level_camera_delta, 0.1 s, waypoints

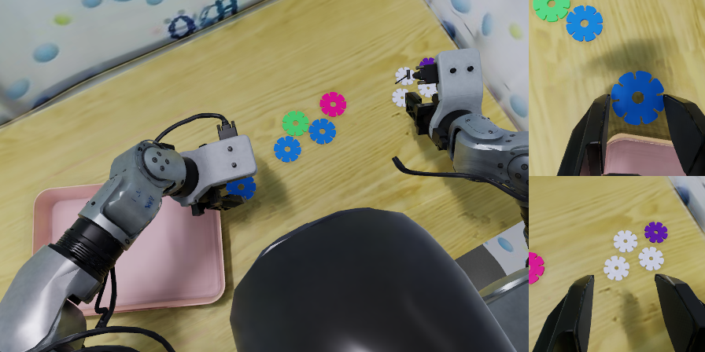R 226 627 296, -7 68 73, 100 1 9, 41. L -39 656 174, 56 82 11, 23 -2 -97, 40. Camera 713, 0 96 28, 100 0 0

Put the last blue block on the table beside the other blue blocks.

R500501501499500499501 L505507523500495501498
